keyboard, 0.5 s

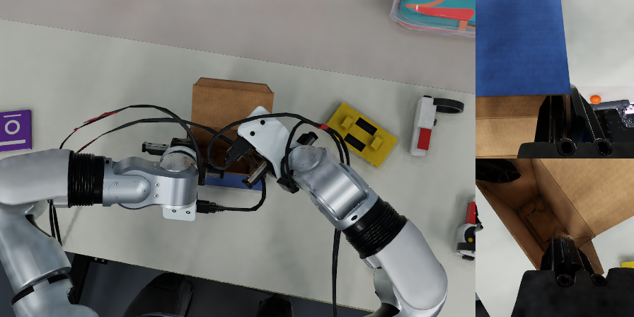R 31 784 208, -41 84 37, 67 0 75, 0. L -75 807 224, 3 85 52, -99 -2 10, 3. Camera 899, 0 97 25, 100 0 0

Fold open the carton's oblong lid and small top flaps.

R> r1 w1 l1 L> f1 s1 z23
